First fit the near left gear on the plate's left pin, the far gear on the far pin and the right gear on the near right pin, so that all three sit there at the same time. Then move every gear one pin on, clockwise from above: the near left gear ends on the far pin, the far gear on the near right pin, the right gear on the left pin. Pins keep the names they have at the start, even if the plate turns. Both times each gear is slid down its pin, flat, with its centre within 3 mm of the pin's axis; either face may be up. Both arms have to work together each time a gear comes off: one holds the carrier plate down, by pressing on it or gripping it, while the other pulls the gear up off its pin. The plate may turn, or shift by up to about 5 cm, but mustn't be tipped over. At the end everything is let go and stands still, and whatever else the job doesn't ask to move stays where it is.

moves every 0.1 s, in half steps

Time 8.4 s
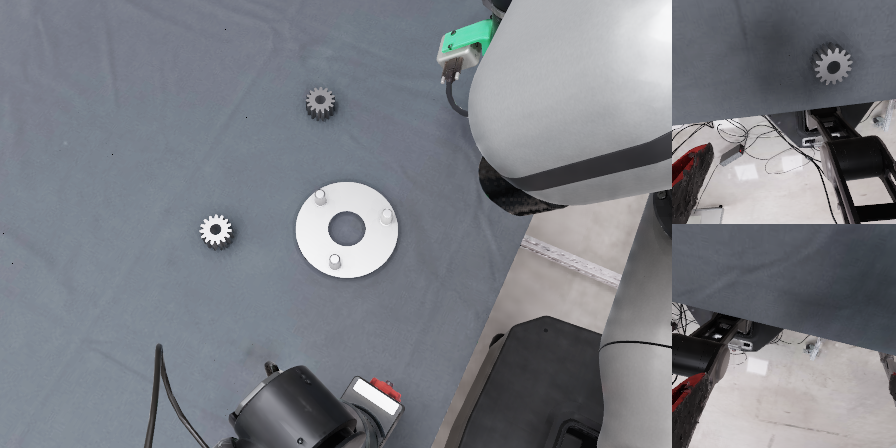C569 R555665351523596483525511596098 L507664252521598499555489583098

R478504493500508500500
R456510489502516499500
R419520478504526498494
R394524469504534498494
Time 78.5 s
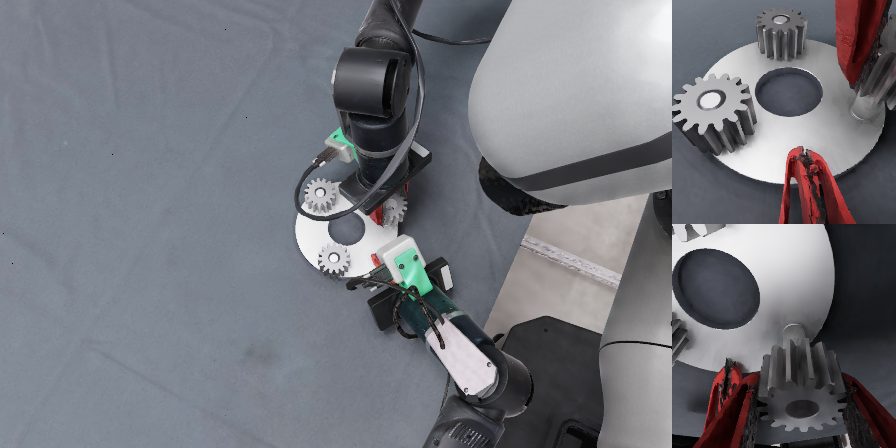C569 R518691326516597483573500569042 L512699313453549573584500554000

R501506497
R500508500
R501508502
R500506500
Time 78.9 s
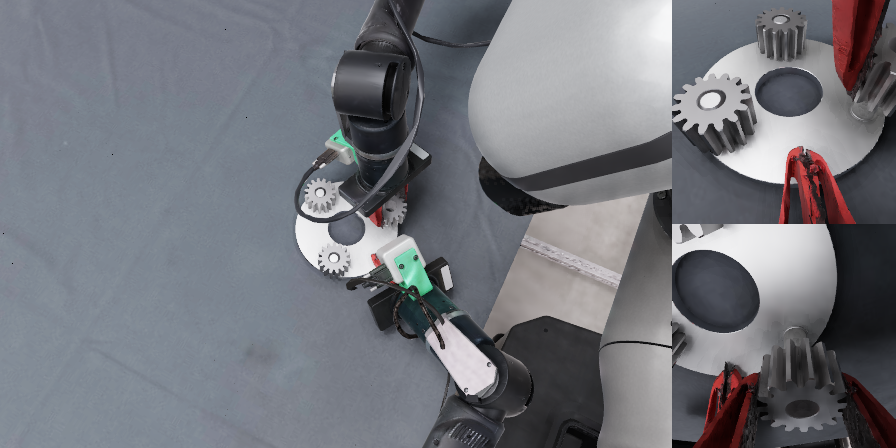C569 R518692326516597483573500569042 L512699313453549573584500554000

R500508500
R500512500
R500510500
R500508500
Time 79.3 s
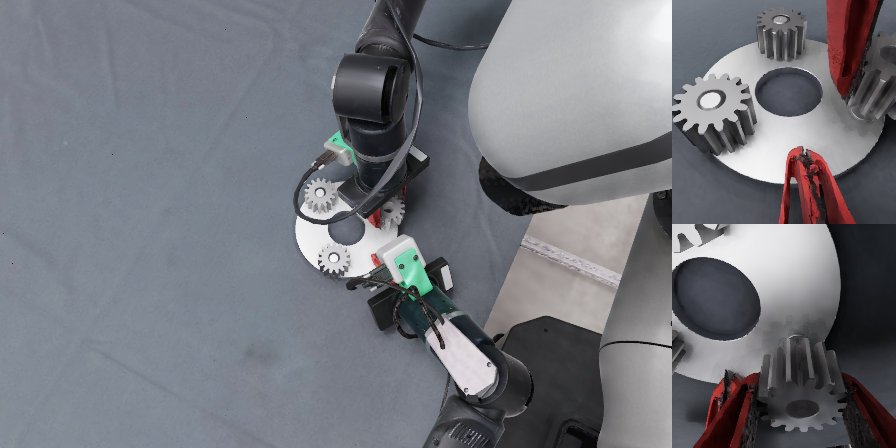C569 R517693326515597484573500568042 L512699313453549573584500554000

hold
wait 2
R502508499
R503514501
R502520499
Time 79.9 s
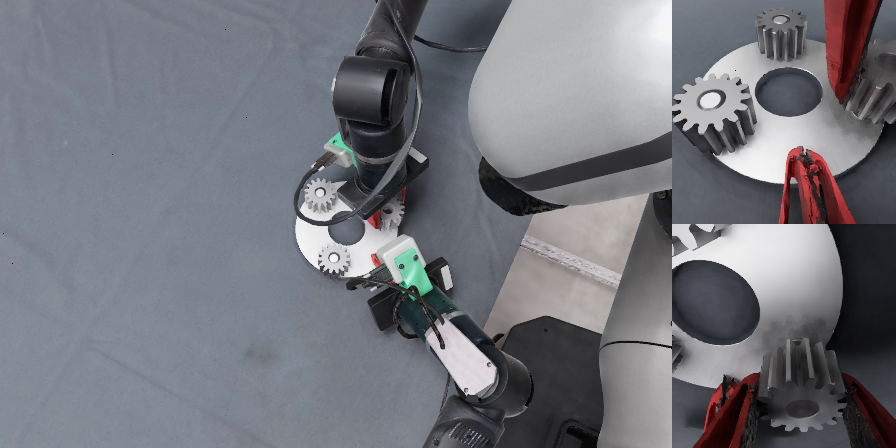C569 R517695326515597484573500568042 L512699313453549573584500554000

R500520500
R500516500 L501484497
R502514499 L501466497
R502510499500500500521 L512448485502500499526
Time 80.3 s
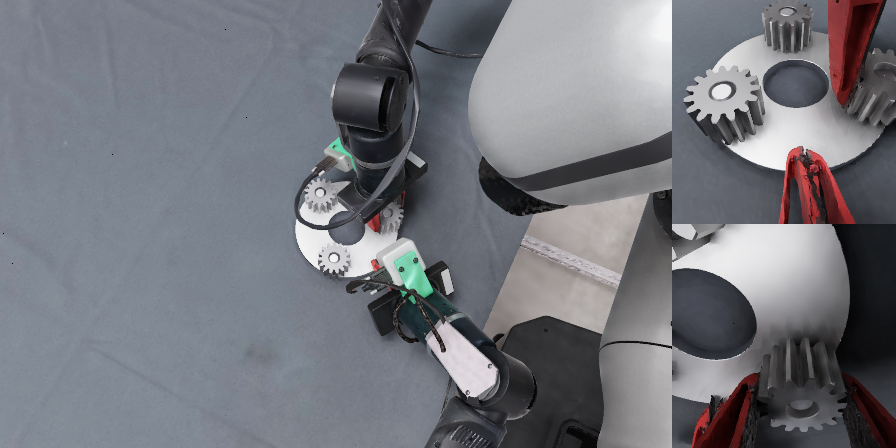C569 R517697326515597483573500568045 L512697310453552571584502554004

R502504499500500500521 L522432477507500501526
R500480500500500500514 L528432472509500500540
R501458502 L530440467507500501527
R502426526500500500512 L523452475507500501526
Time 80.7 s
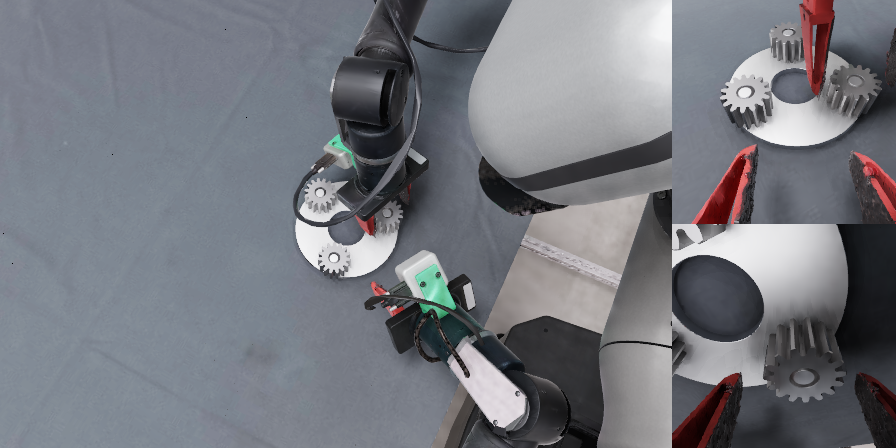C569 R518692326516597483572500569064 L517689304453552571584502554052

R506408551500500500512 L519462484506500499514
R505422576501504502523 L509470495506500499506
R508442586501504502518 L501474506507500501500
R511464571502504499516 L497476511508500503500
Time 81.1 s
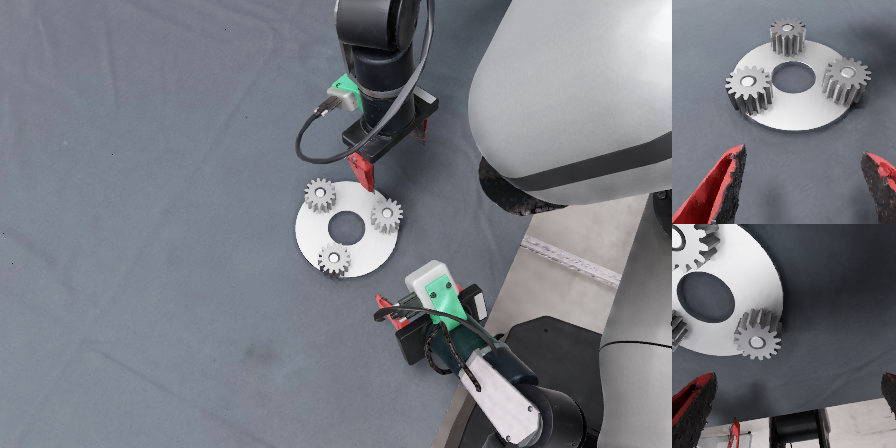C569 R519678339516597483572500569091 L519687301453553571584501554061

R507474553503504501508 L497476513508500503500
R506486524 L497476513508500503500
R505496509 L497476513508500503500
R504500503 L498482510
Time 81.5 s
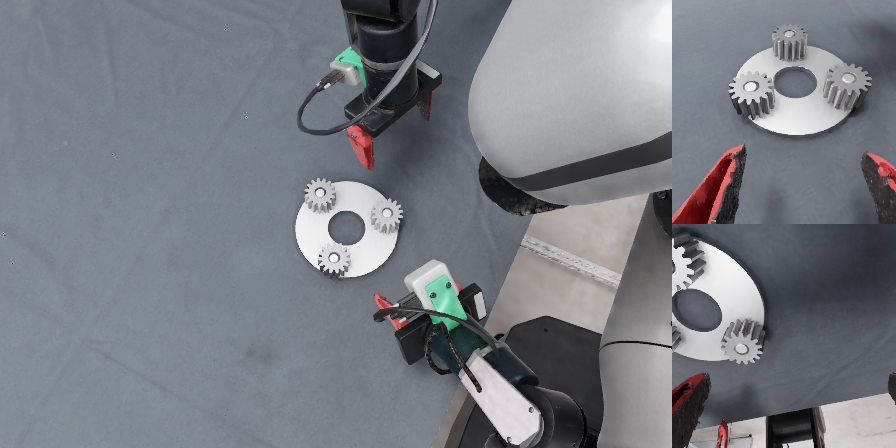C569 R519675343515597484573500568097 L518686301453552571584501555061

L499488507
L501492506
L500494504
L500496504
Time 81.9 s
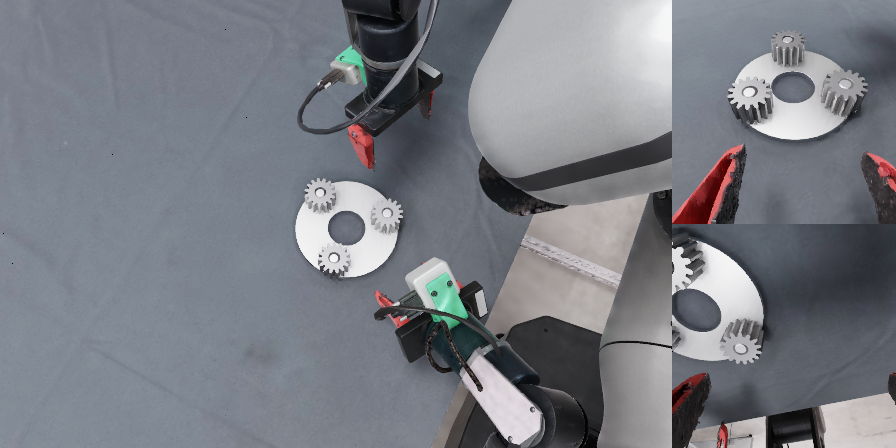C569 R519675343515597483573500568097 L519685301453551572584501555061

L499498503
hold
hold
hold
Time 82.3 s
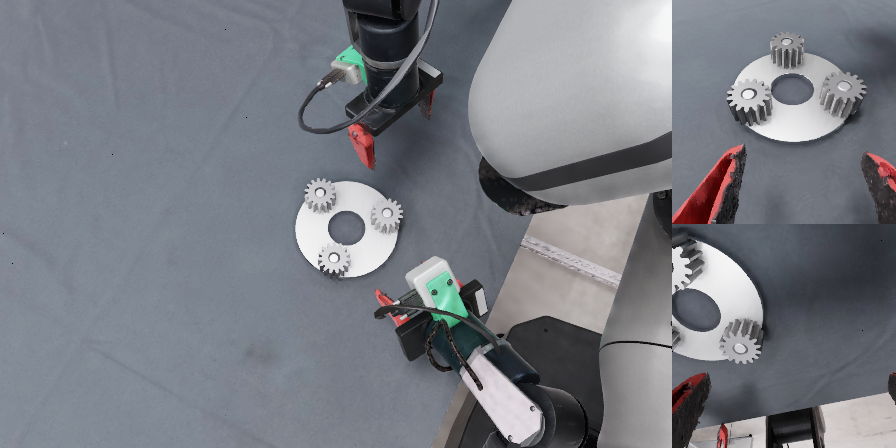C569 R520675344515597483573500568097 L518685302453550572584500555061

hold
hold
hold
hold
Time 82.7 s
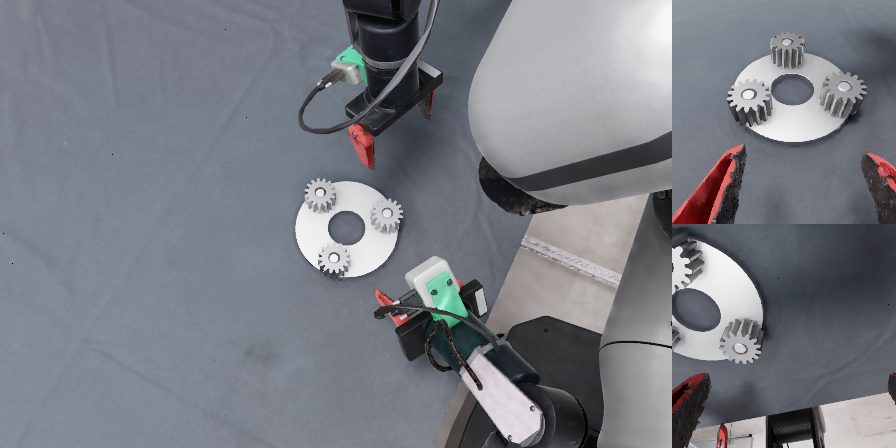C569 R520675344515597483573500568097 L518685302453550572584500555061

hold
hold
hold
hold
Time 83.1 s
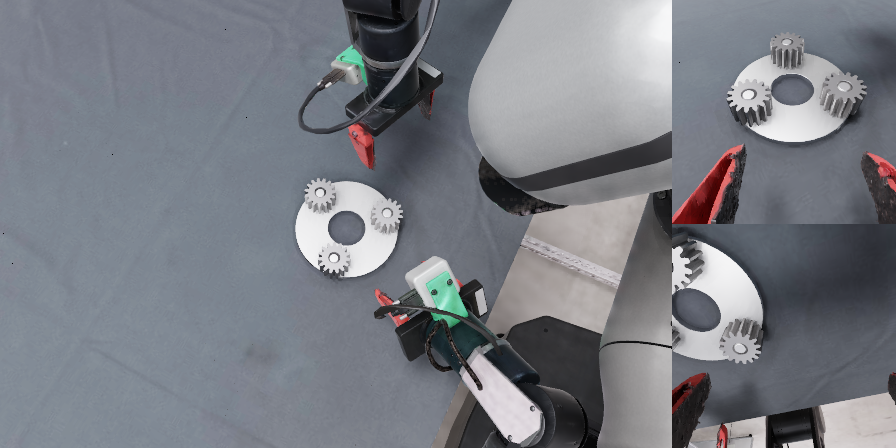C569 R520675344515597483573500568097 L518685302453550572584500555061

done
